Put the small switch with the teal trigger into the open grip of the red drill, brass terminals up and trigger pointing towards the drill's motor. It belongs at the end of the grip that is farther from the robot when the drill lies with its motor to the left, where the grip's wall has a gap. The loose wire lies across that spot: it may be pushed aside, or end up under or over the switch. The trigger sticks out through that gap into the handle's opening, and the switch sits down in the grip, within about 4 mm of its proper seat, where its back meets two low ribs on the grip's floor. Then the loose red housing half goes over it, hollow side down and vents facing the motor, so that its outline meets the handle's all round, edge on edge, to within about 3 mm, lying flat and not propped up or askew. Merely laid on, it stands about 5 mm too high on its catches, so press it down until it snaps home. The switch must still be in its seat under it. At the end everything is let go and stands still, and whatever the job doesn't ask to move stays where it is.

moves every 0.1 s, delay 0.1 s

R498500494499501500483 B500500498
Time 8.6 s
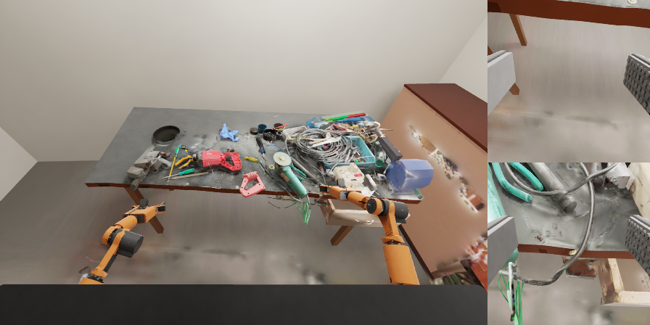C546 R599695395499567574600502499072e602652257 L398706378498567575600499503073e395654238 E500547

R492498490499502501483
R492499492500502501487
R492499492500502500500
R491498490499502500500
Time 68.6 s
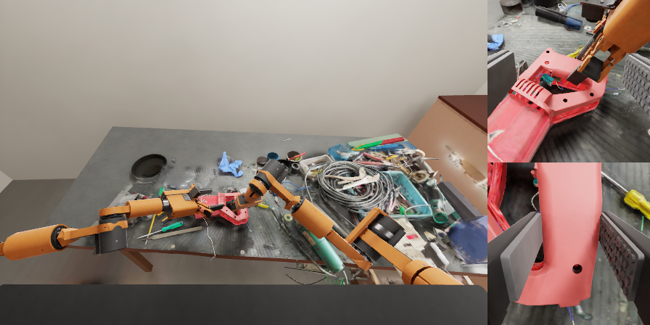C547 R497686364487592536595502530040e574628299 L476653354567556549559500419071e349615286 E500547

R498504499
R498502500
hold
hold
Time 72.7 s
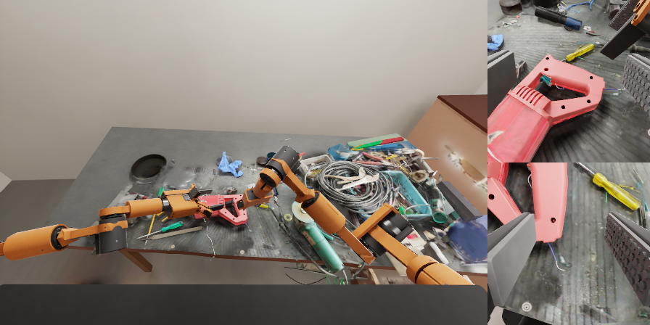C547 R505668356489593534596501529050e578626302 L476653354567556549559500419071e349615286 E500547

hold
hold
hold
hold
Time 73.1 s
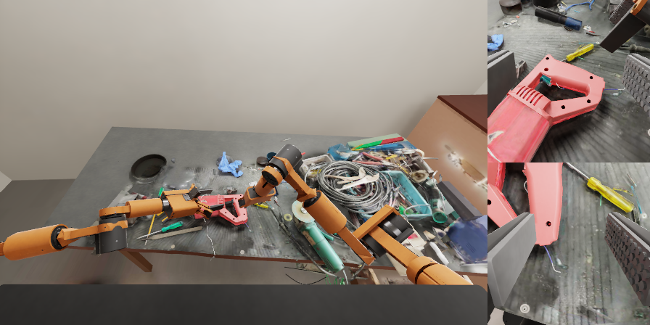C547 R506668357489593534596501528050e578626301 L476653354567556549559500419071e349615286 E500547

hold
hold
hold
hold
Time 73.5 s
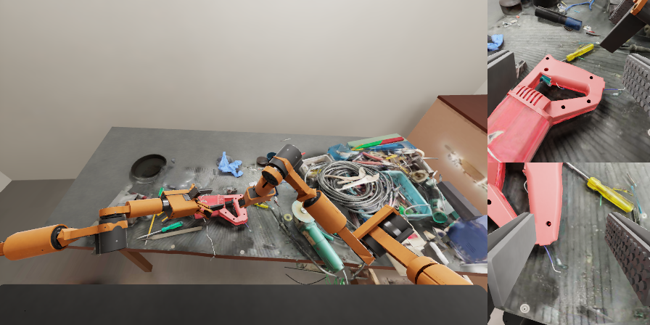C547 R506668357489593534596501528050e578626301 L476653354567556549559500419071e349615286 E500547

hold
hold
hold
hold
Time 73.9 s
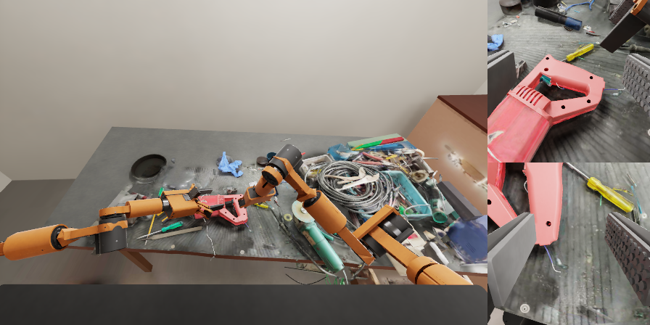C547 R506668357489593534596501528050e578626301 L476653354567556549559500419071e349615286 E500547

hold
hold
hold
hold
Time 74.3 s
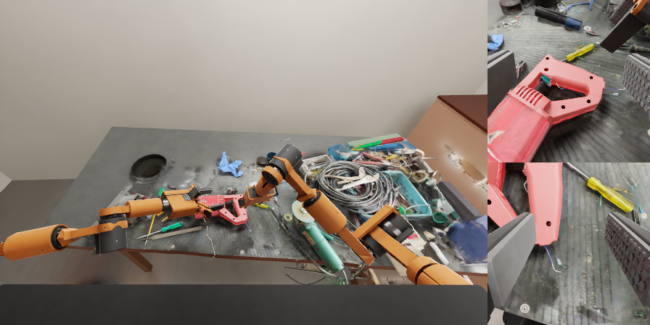C547 R506668357489593534596501528050e578626301 L476653354567556549559500419071e349615286 E500547

done
